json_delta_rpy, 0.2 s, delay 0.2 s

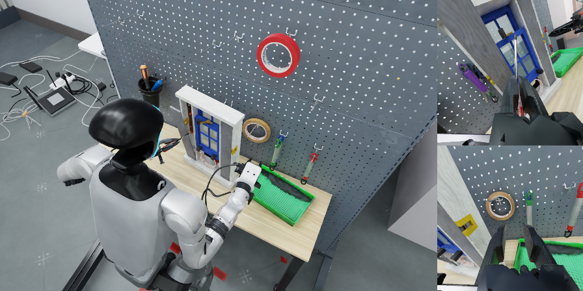R 344 -167 212, 99 13 -2, 12 -97 -19, 27. L 278 112 222, 80 -60 6, -50 -71 -51, 5. Camera -223 -360 1014, 55 32 -77, 51 -86 0

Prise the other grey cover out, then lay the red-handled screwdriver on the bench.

{"right": {"position": {"x": -17.0, "y": 22.7, "z": 3.6}, "rotation": {"roll": 1.8, "pitch": -2.9, "yaw": 3.9}, "grip": 0.34}, "left": {"position": {"x": -1.1, "y": -14.2, "z": 1.5}, "rotation": {"roll": -4.7, "pitch": 1.0, "yaw": -1.8}, "grip": 0.00}}
